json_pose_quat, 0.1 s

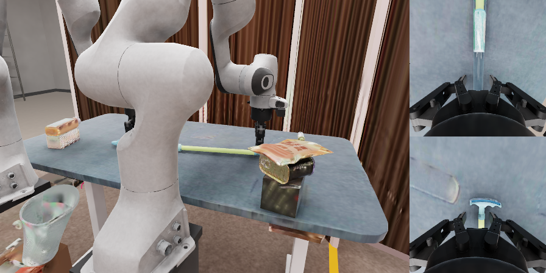R 544 -352 40, 0 0 -100, -97 -25 0, 59. L 418 126 39, -2 0 -100, -97 -25 2, 59. Camera -355 -527 393, 86 38 -33, 41 -91 0
{"right": {"position": [0.544, -0.352, 0.040], "rotation": [0.002, -0.789, 0.614, 0.000], "gripper": 0.059}, "left": {"position": [0.418, 0.126, 0.039], "rotation": [0.005, 0.789, -0.614, -0.006], "gripper": 0.059}}

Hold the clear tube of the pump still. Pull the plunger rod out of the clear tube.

{"right": {"position": [0.537, -0.351, 0.123], "rotation": [-0.002, -0.792, 0.611, -0.001], "gripper": 0.085}, "left": {"position": [0.417, 0.127, 0.122], "rotation": [0.002, 0.790, -0.613, -0.005], "gripper": 0.085}}
